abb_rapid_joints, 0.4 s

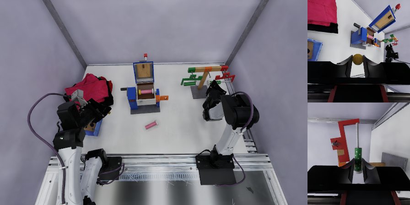R joints 2 110 31 74 38 90, 446 -364 137, 81 -58 -6, -7 0 -100, 23. L joints 11 35 44 -41 25 -30, 221 258 237, 84 -27 -47, 10 -78 62, 34. Camera -114 14 860, 51 1 -86, -1 -100 -2
T_ROB_R: MoveAbsJ [1.9,109.6,31.0,73.7,37.8,90.0], vmax, fine, tool0;
T_ROB_R: g_MoveTo 22.7;
T_ROB_L: MoveAbsJ [11.4,34.9,44.0,-41.2,24.9,-29.6], vmax, fine, tool0;
T_ROB_L: g_MoveTo 33.7;

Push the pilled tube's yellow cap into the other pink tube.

T_ROB_R: MoveAbsJ [-0.2,109.6,31.1,73.8,35.5,89.8], vmax, fine, tool0;
T_ROB_R: g_MoveTo 0.0;
T_ROB_L: g_MoveTo 0.0;
